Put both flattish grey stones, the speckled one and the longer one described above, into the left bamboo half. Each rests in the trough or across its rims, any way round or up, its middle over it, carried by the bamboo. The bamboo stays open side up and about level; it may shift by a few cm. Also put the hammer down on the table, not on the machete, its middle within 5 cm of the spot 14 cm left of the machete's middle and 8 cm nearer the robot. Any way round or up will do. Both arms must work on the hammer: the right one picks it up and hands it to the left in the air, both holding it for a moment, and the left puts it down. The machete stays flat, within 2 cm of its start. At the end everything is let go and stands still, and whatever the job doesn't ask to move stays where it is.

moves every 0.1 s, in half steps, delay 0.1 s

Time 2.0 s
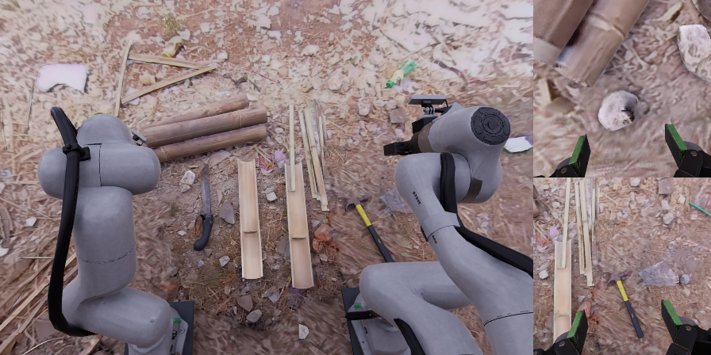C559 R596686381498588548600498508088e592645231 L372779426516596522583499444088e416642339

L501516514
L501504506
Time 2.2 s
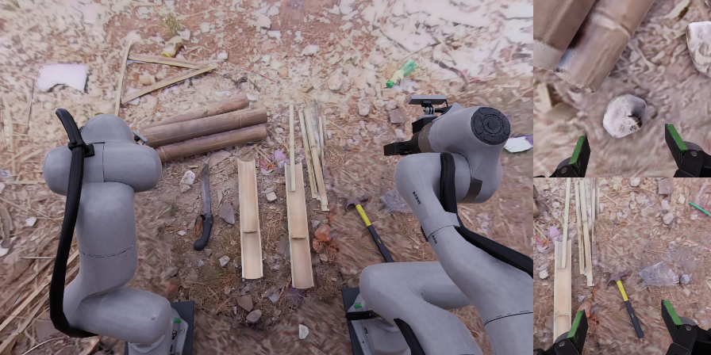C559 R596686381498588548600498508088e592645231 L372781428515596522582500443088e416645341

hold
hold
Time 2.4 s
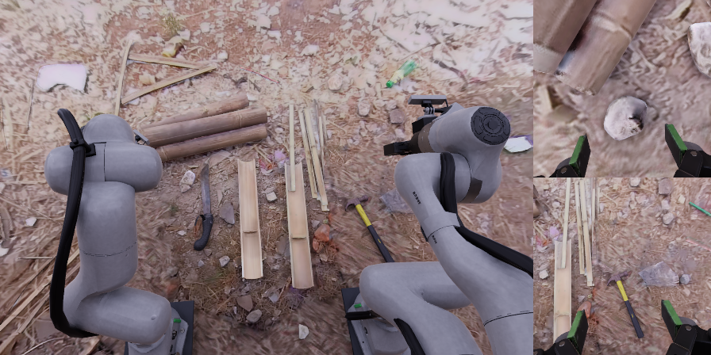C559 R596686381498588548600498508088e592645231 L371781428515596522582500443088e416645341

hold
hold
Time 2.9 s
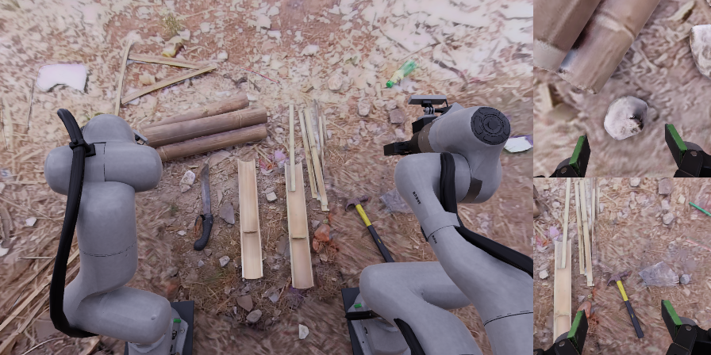C559 R596686381498588548600498508088e592645231 L371781428515596523585500447088e416645341

L502502500500452500500
L500504498500446502500
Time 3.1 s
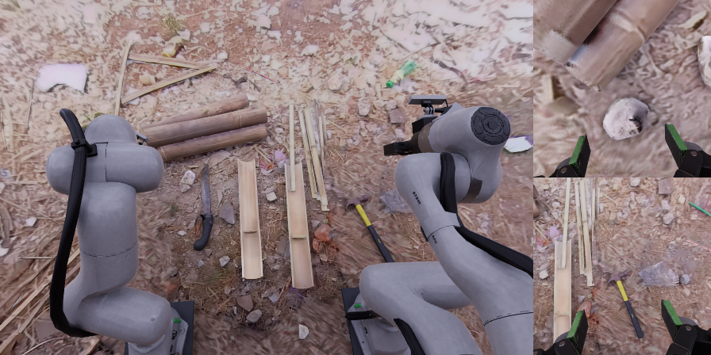C559 R596686381498588548600498508088e592645231 L371782428510596526593499464088e418645341

L500502498500444502500
L498504500500442502500
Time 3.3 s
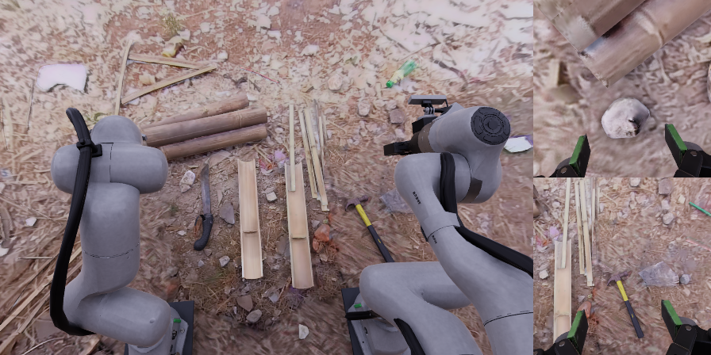C559 R596686381498588548600498508088e592645231 L371782428504596527599500485088e421645341

L498504500498442500500
L500504500498444500500
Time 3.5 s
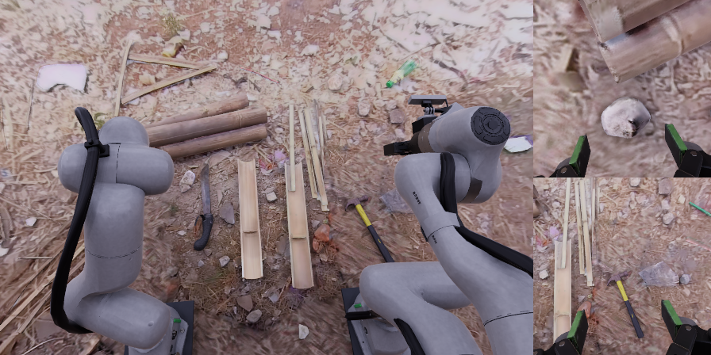C559 R596686381498588548600498508088e592645231 L371782428499596528600499507088e425646341

L500504500498444502500
L498504500500442502500
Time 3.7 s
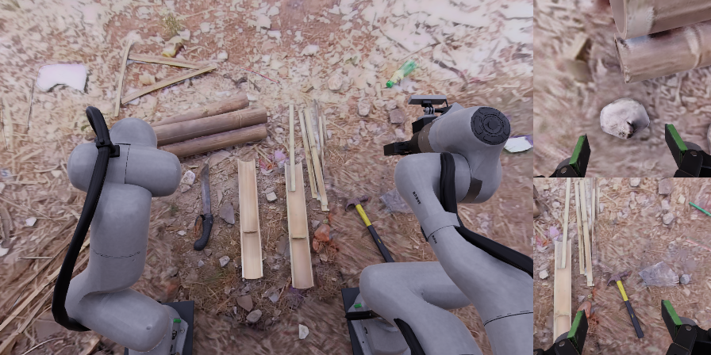C559 R596686381498588548600498508088e592645231 L371782428493596527596499528088e429647341

L500504500498442502500
L498502498498444502500
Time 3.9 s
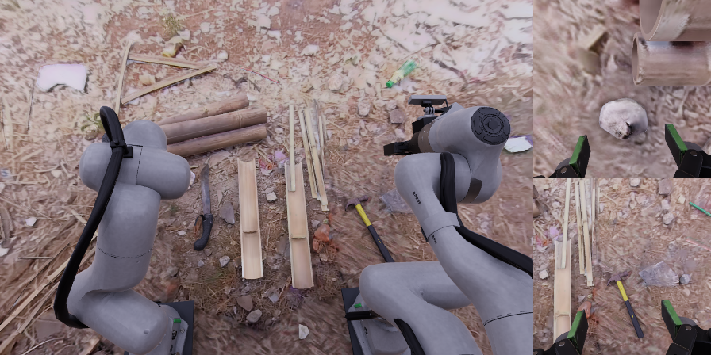C559 R596686381498588548600498508088e592645231 L371783428488596525587499549088e434650342

L498502500498444502500
L498502500498442502500
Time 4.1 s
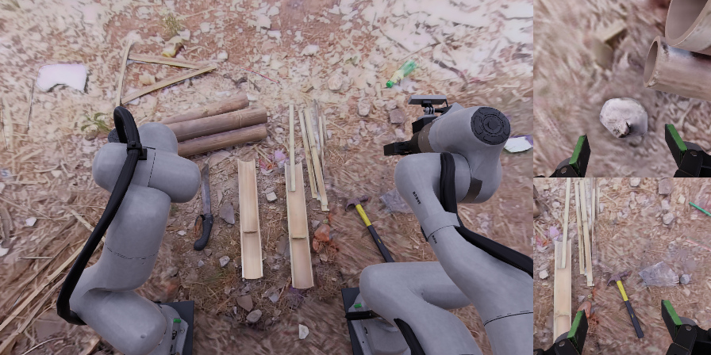C559 R596686381498588548600498508088e592645231 L371783427483596521575499566088e439653342

L498504500498442502500
L500514502498454502500
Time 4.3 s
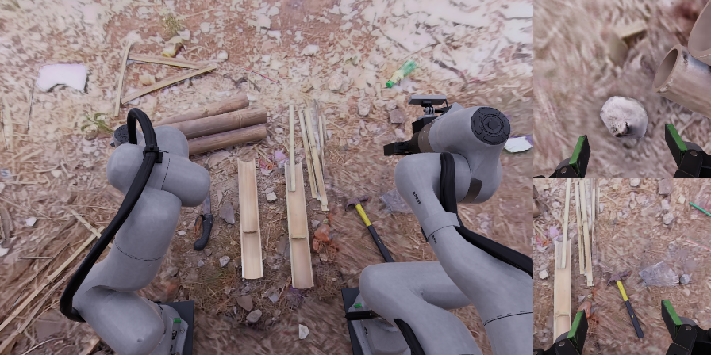C559 R596686381498588548600498508088e592645231 L371784427478596517559499581088e444657342

L500528500498464502500
L496546500498478500500
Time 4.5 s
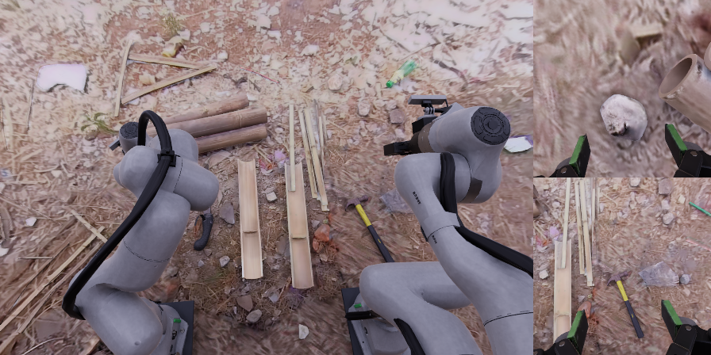C559 R596686381498588548600498508088e592645231 L372787427476596513547500588088e448661343

L496552504500492500500
L499550506
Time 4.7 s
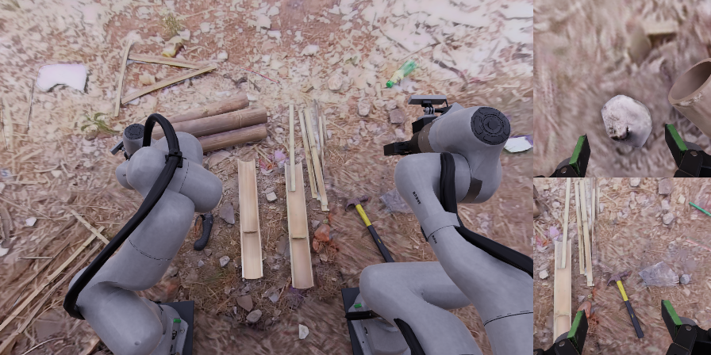C559 R596686381498588548600498508088e592645231 L372792427476596512544500590088e448664345

L498544504
L502526504
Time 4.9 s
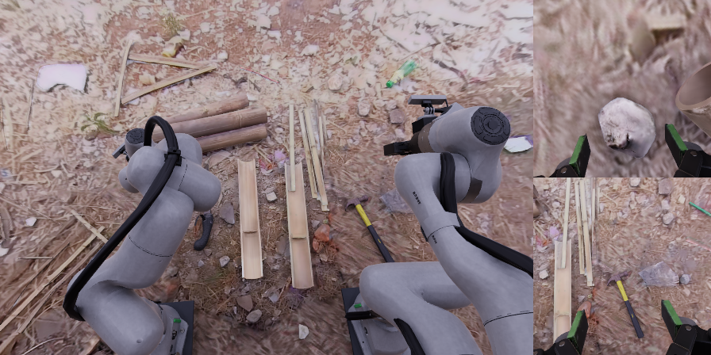C559 R596686381498588548600498508088e592645231 L371797427476596512544500590088e447667347

L500514504
L498506504500500500460
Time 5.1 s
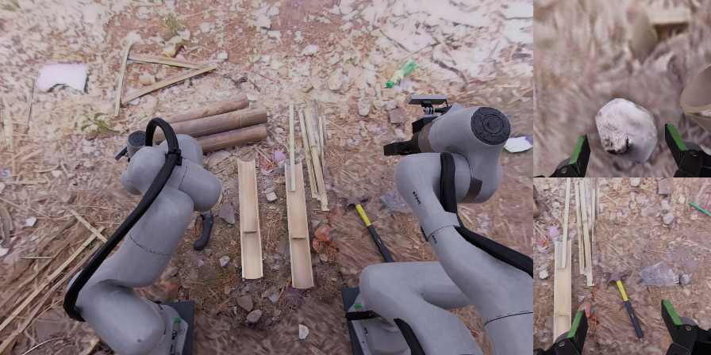C559 R596686381498588548600498508088e592645231 L371798427475596512544500590088e446668347

L498506502500500500460
L500506502500500500460
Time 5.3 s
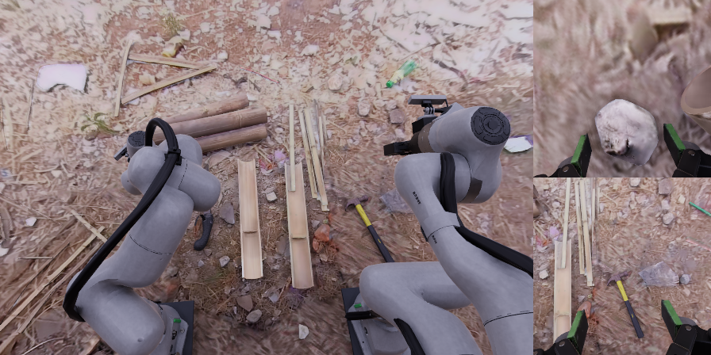C559 R596686381498588548600498508088e592645231 L371798427476596512544500590075e446668348

L500502502500500500460
L500502504500500500460
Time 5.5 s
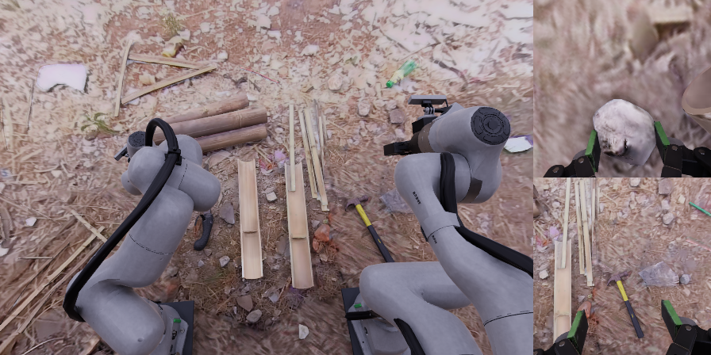C559 R596686381498588548600498508088e592645231 L371799427476596512544500590064e446668348

L500502504500500500460
L500502502500500500460
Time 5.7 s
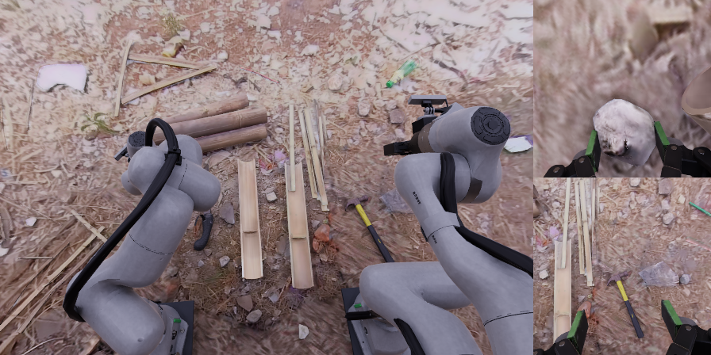C559 R596686381498588548600498508088e592645231 L371799427476596512544500590064e446668348

L498502500
hold
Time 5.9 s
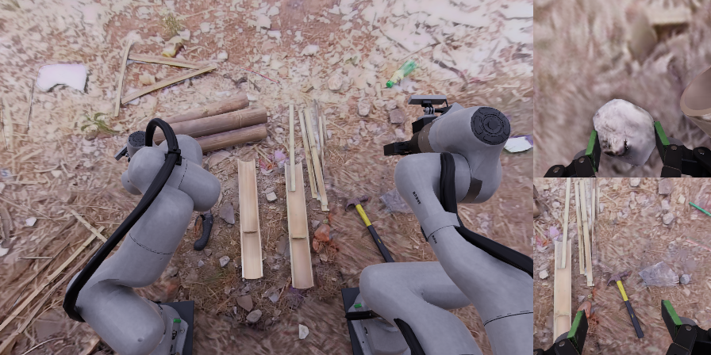C559 R596686381498588548600498508088e592645231 L371799427476596512544500590064e446668348

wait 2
L500492500
L500482500
L502456500
L502434498
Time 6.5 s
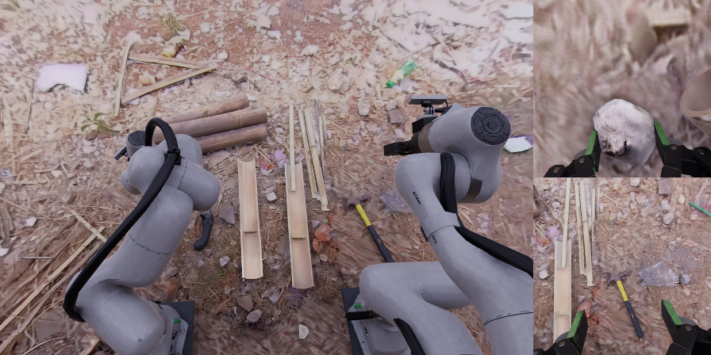C559 R596686381498588548600498508088e592645231 L371796428476596512544500590064e446666347

L523424494500508500490
L537426494500514502490
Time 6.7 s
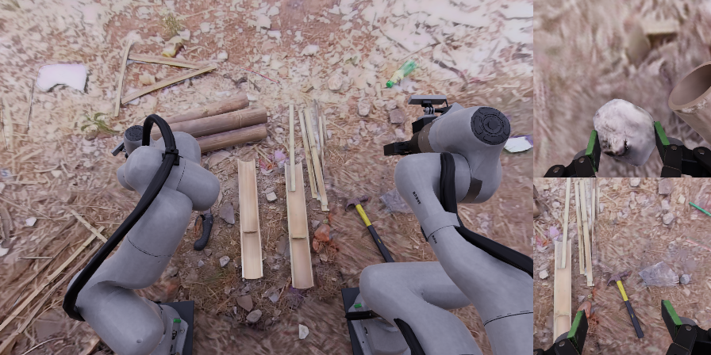C559 R596686381498588548600498508088e592645231 L372788428476596513546500589064e447661344

L569442493500526502490
L587454491500536502490
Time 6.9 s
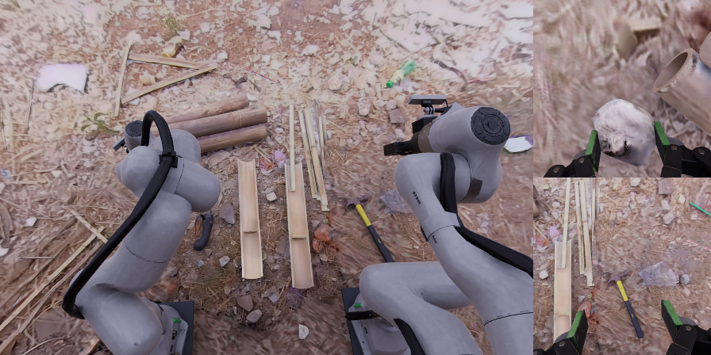C559 R596686381498588548600498508088e592645231 L377783428477596514551500586064e448657340

L610472489500544500490
L618480490502548500490
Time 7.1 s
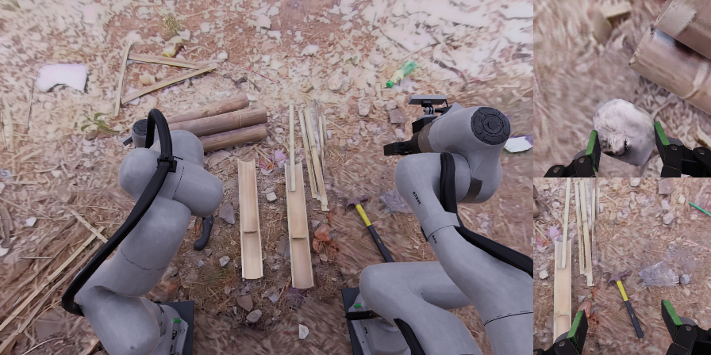C559 R596686381498588548600498508088e592645231 L391779427479596518567501574064e451651334

L623490492502548500490
L621494492502550500490
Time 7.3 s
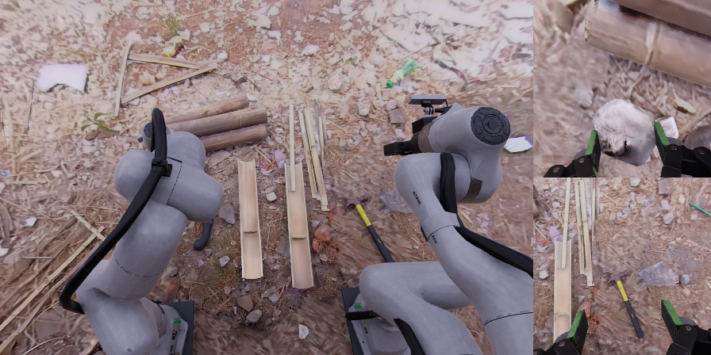C559 R596686381498588548600498508088e592645231 L401778427482596521577500564064e451647331

L621496492500550500490
L621494492500550498490
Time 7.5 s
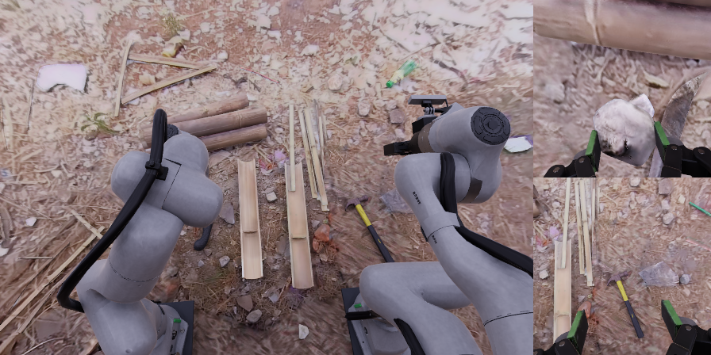C559 R596686381498588548600498508088e592645231 L414778426486596524588501548064e451644327

L619496492500550500490
L621496492502550500490
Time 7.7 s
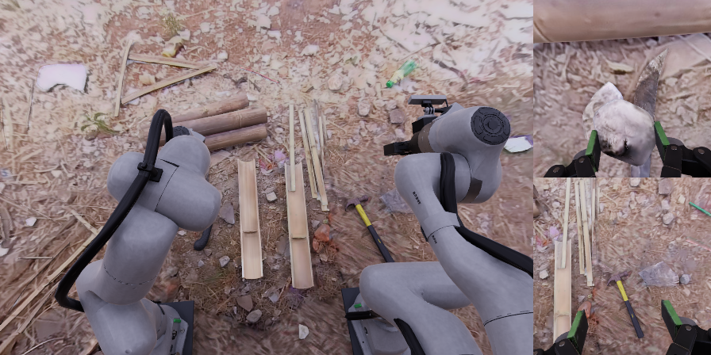C559 R596686381498588548600498508088e592645231 L431778425493596526597500526064e451642324

L621498492502550500490
L623500492500550498490
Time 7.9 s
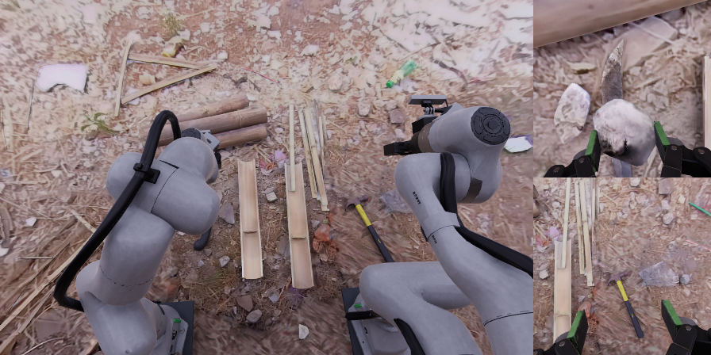C559 R596686381498588548600498508088e592645231 L445778424498596527600501507064e451641323

L621504496500548498490
L619508498500548498490
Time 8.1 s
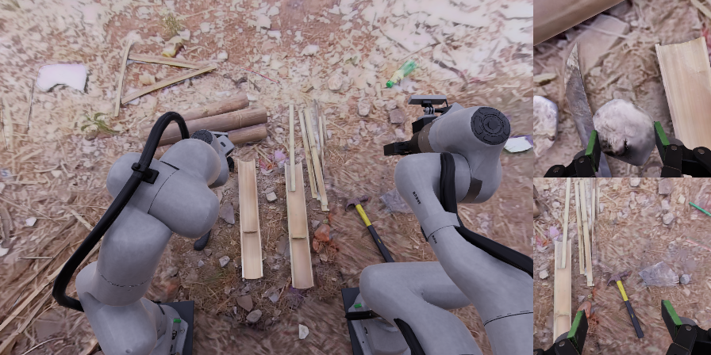C559 R596686381498588548600498508088e592645231 L458779423503596527599500488064e451641323

L605510498502542500490
L589512499502536500490
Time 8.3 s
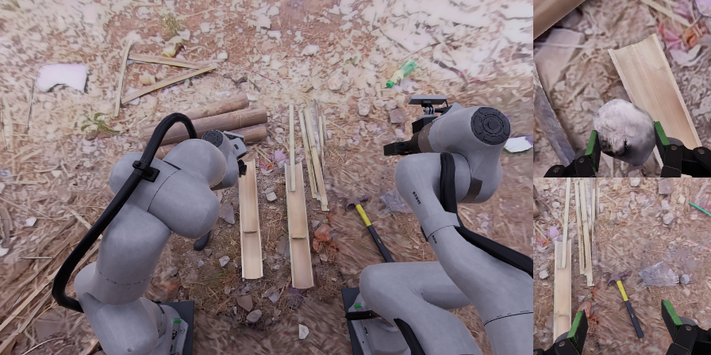C559 R596686381498588548600498508088e592645231 L470780422508596526596500472064e452642324

L558508502502526500490
L538504502500516498490
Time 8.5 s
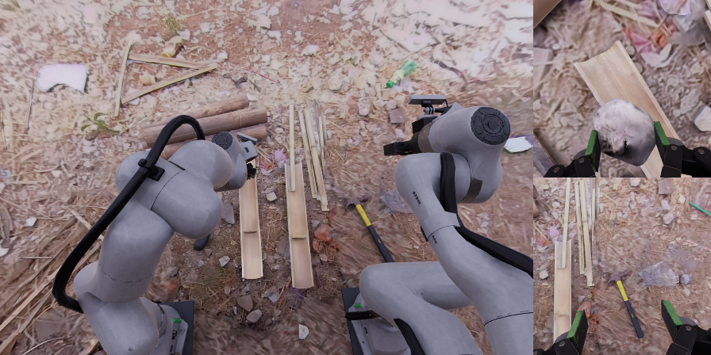C559 R596686381498588548600498508088e592645231 L476781422510596525593500464064e453643324

L512498503500506500490
L504498500
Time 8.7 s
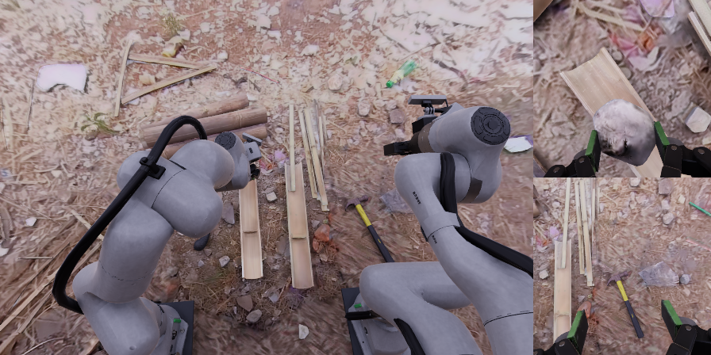C559 R596686381498588548600498508088e592645231 L479782422512596525591499459064e453644325

hold
hold
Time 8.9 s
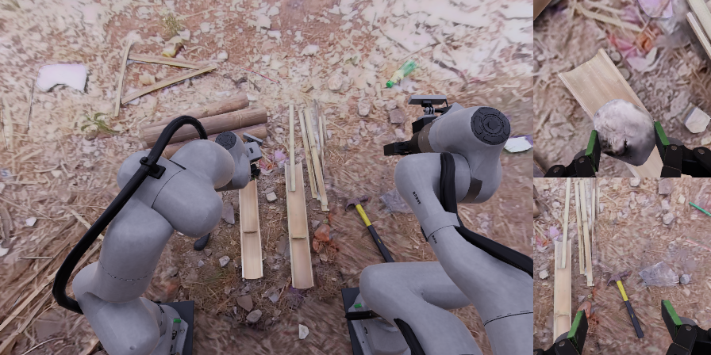C559 R596686381498588548600498508088e592645231 L479782422511596525591500460064e453644325

hold
hold
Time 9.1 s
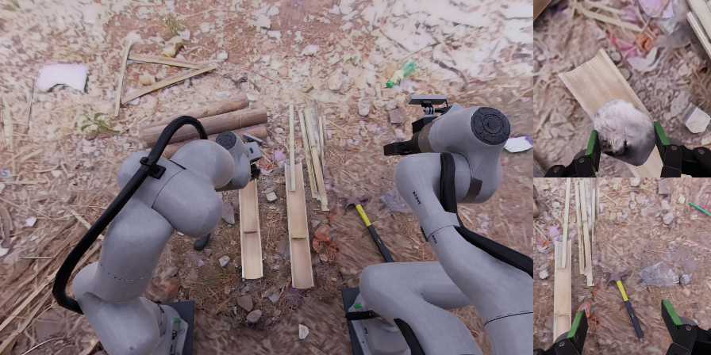C559 R596686381498588548600498508088e592645231 L479782423511596525591500460064e453644325

hold
hold
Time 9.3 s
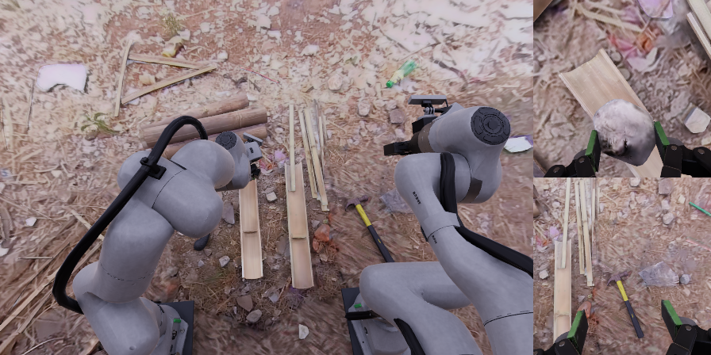C559 R596686381498588548600498508088e592645231 L479782423511596525591500460064e453644325

hold
L500510500
L500522500
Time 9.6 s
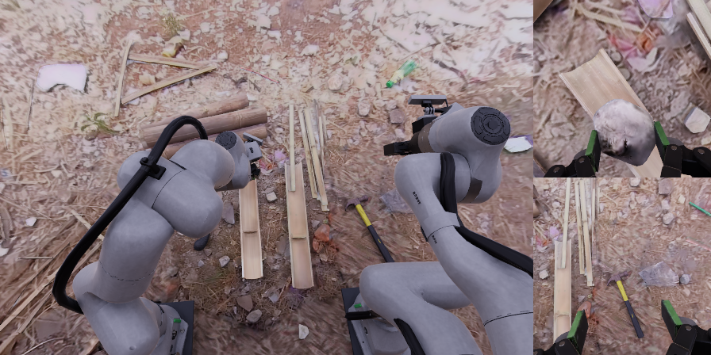C559 R596686381498588548600498508088e592645231 L479782422511596525591500460064e453644325

L500540500
L502548504
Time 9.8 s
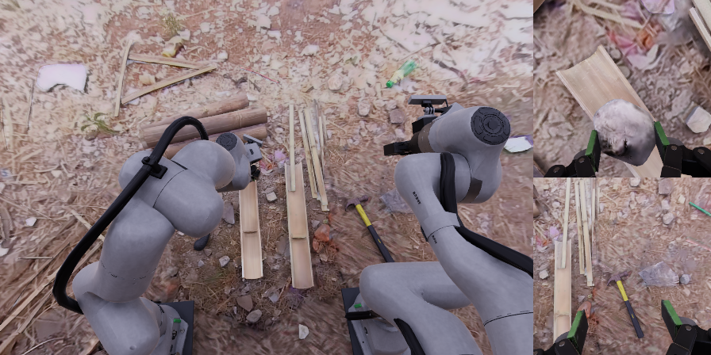C559 R596686381498588548600498508088e592645231 L479786422511596524592500460064e454646327

L502536504
L503518506
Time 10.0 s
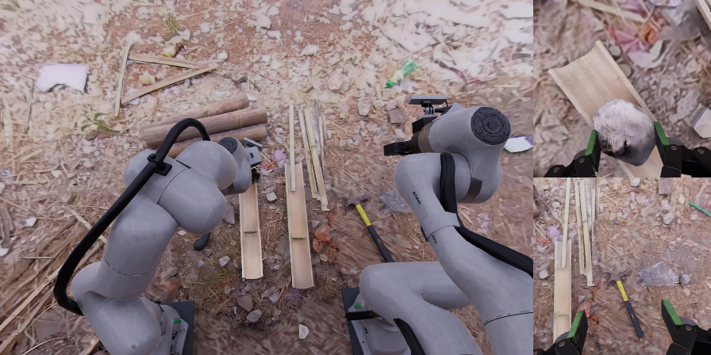C559 R596686381498588548600498508088e592645231 L479790422510596524592500460064e454648329

L504504504500502498520
L502504502500502498520
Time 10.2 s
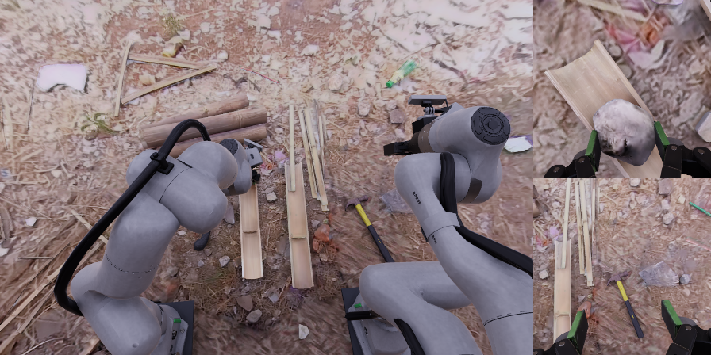C559 R596686381498588548600498508088e592645231 L479790422511596525591500459064e454649330

L500506502500500500520
L502504502502500500513
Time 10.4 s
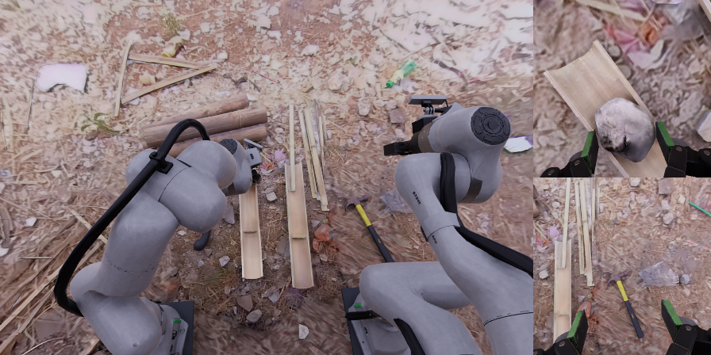C559 R596686381498588548600498508088e592645231 L479791422511596524591500459075e454649330

L502504500
hold
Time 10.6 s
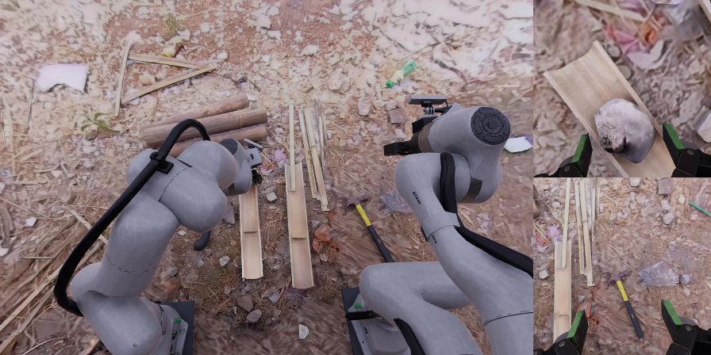C559 R596686381498588548600498508088e592645231 L479791422511596525591500459084e454649330

hold
hold
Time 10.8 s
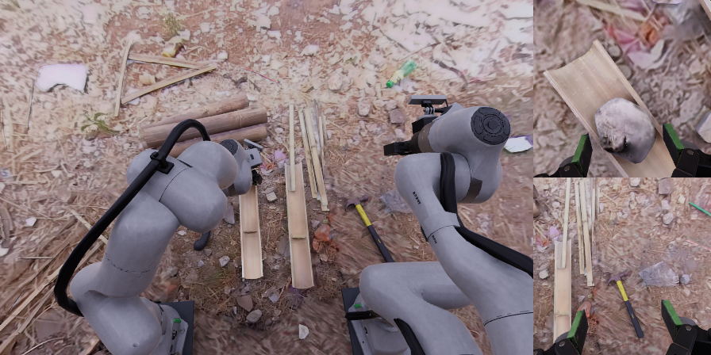C559 R596686381498588548600498508088e592645231 L479791422511596525591500459084e454649330

hold
hold
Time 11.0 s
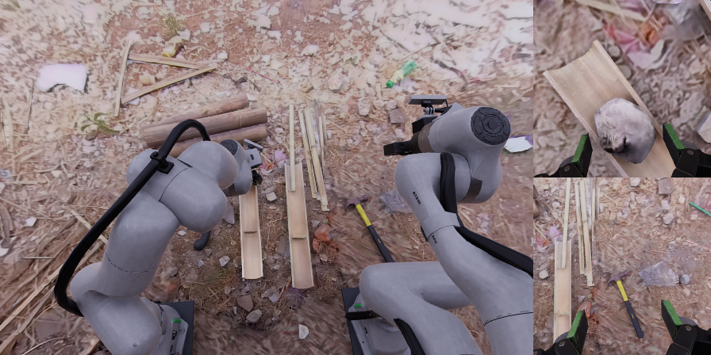C559 R596686381498588548600498508088e592645231 L479791422511596525591500459084e454649330

hold
R500514500496498500500 L500490502
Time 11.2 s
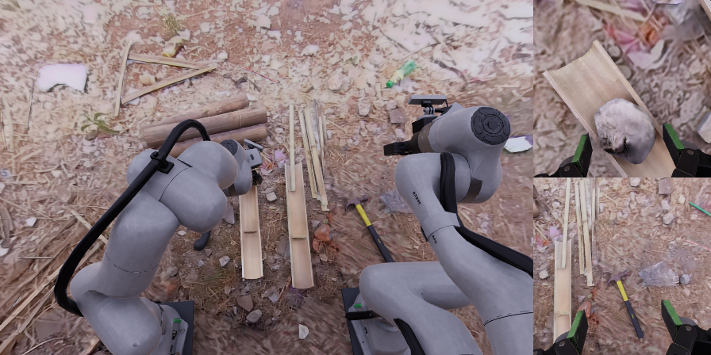C559 R596686381498588548600498508088e592645231 L479791422511596525591500459084e454649330

R500528500492498499500 L500480500
R500562504484496498495 L496462500
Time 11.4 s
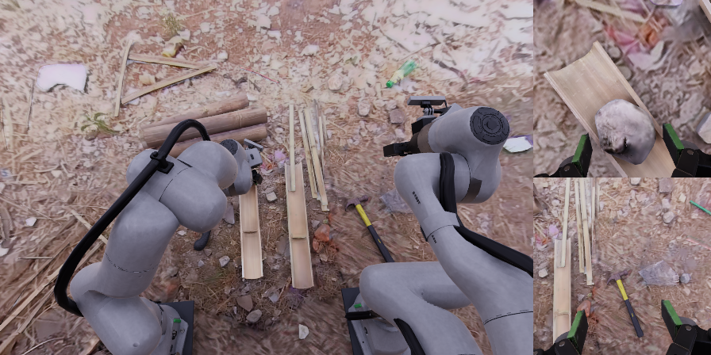C559 R596688381498589546600498508088e592644231 L479790423511596526591500459084e454649330

R499582506480492498495 L490450495496498502500
R499610508474490497492 L466448497494498501500
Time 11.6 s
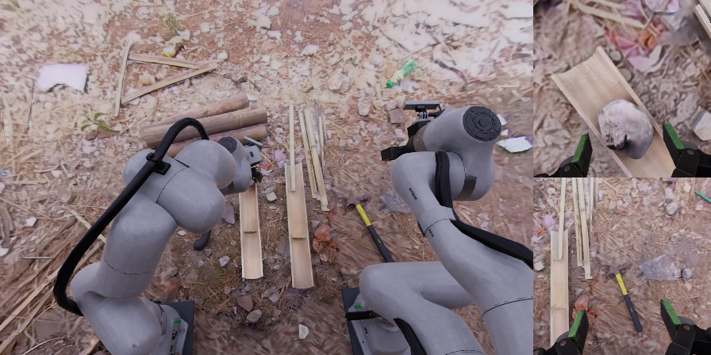C559 R595695381498592540599498510084e592641235 L479786423511596525591500459084e453646328

R499618510470490497495 L448452497494496503500
R499628510468490495491 L416472498491494505500
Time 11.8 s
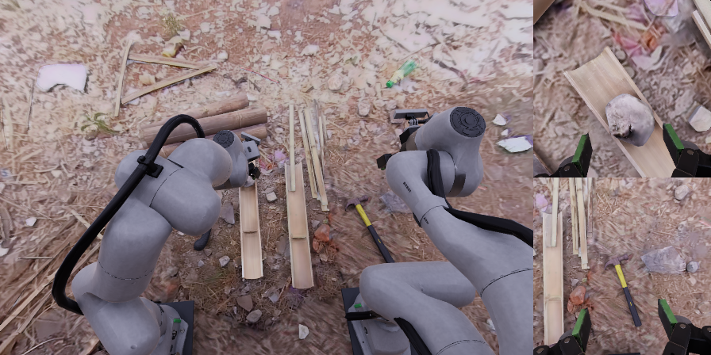C559 R595708381497595530599499514080e593635242 L475781423511597524592500460084e451643326

R499626512468490495495 L404486498487494507500
R499624510468490495491 L389496501485494507500
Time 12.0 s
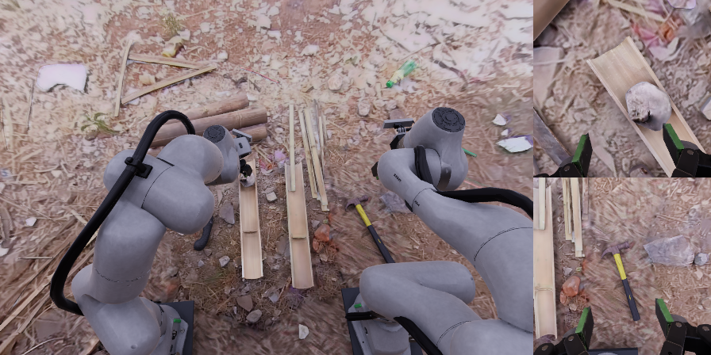C559 R595725381498599515598499519072e593625257 L463778423508598520593500463084e447640325

R501622512468490495495 L385496503485494505500
R501624514471490493490 L385498501485494505500
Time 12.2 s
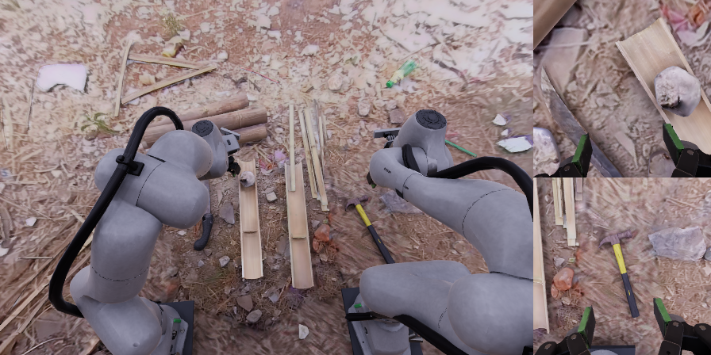C559 R595738382500600502597500522067e593620273 L451778424506599515594500465084e443639327

R501626512471490493495 L385500501485494505500
R499624512471490491491 L387506503485494505500
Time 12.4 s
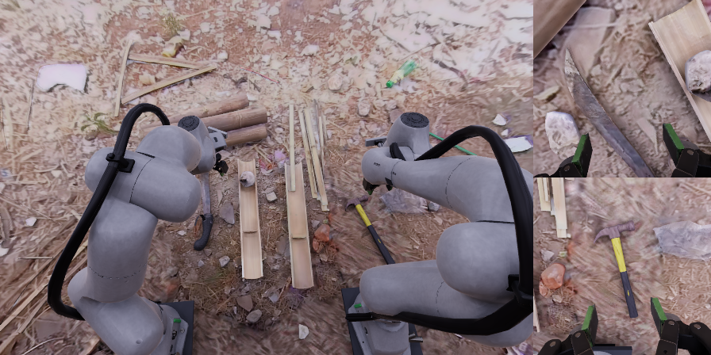C559 R595752382503600491597500526062e592617291 L439778424504599510595500468084e439639329

R501622512469490491495 L389510503485494505500
R499608512473490491493 L405514503487494505495
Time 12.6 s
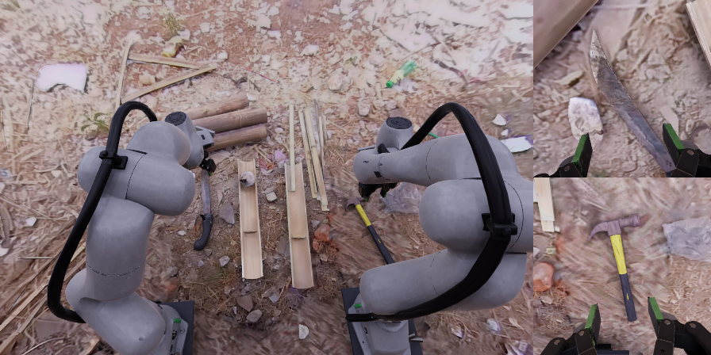C559 R595765382507598480595500530057e589619309 L426779424502600505595499470084e436640331

R499594512477492494500 L423512502489494505495
R499560510486494495500 L452508501494498503495
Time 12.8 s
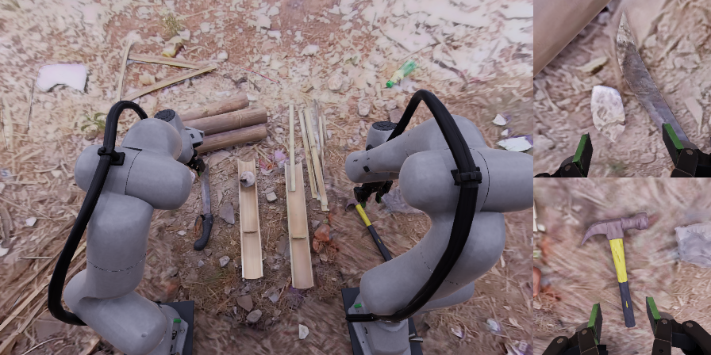C559 R595776383510595471594500533053e587623323 L418781425501600502596500472079e434641334

R501540506490496497500 L466506501496498502500
R500514504 L486502499
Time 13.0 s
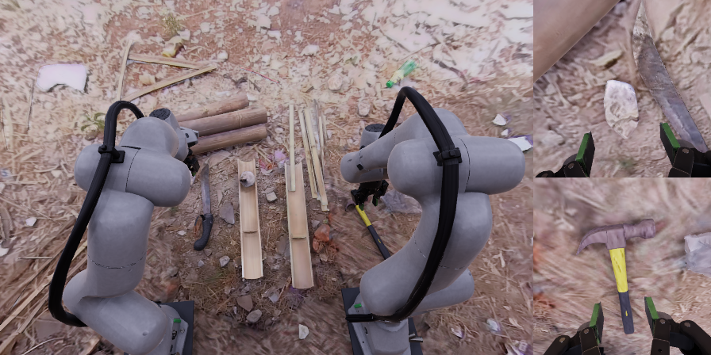C559 R595780384511594469594500534053e586625329 L415781425500600501596500472078e433642335

L496500500
hold
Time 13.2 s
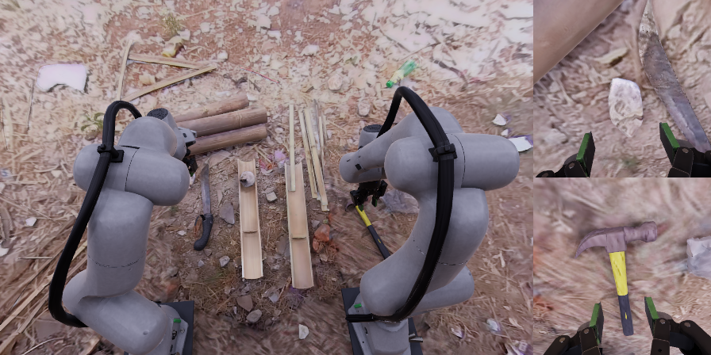C559 R595781384512594468594500534053e585626331 L414781425500600500596500473078e433642335

hold
hold
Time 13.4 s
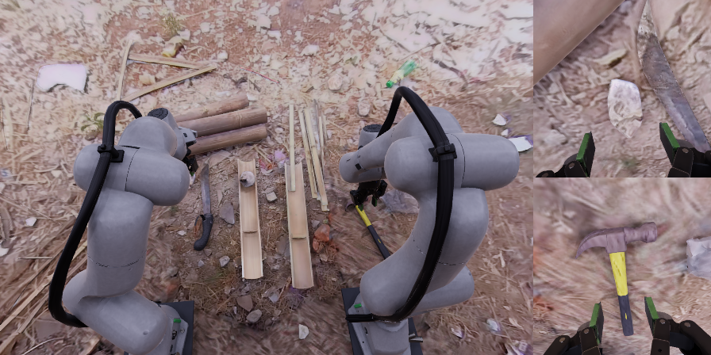C559 R595781384512594468594500534053e585626331 L414781425500600500596500473078e433642335

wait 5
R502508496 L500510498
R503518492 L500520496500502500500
